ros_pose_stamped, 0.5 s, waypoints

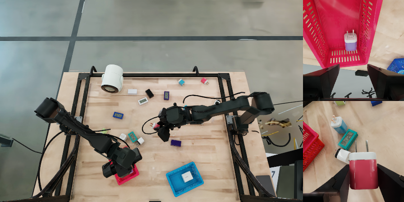R -16 -10 121, -2 74 -68, 88 -31 -37, 28. L -218 133 89, -37 -30 -88, 44 -89 12, 53. Camera -292 21 1027, 43 0 -91, 0 -100 0
right_pose: {position: {x: -0.0156, y: -0.0101, z: 0.1212}, orientation: {x: -0.785, y: -0.471, z: -0.197, w: 0.351}}
right_gripper: {position: 0.0282}
left_pose: {position: {x: -0.2184, y: 0.1331, z: 0.0891}, orientation: {x: 0.947, y: 0.209, z: -0.219, w: 0.112}}
left_gripper: {position: 0.0531}

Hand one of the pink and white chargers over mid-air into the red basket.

right_pose: {position: {x: -0.0456, y: 0.0499, z: 0.1312}, orientation: {x: -0.820, y: -0.337, z: -0.177, w: 0.428}}
right_gripper: {position: 0.0000}
left_pose: {position: {x: -0.2181, y: 0.1334, z: 0.0892}, orientation: {x: 0.947, y: 0.208, z: -0.218, w: 0.114}}
left_gripper: {position: 0.0535}
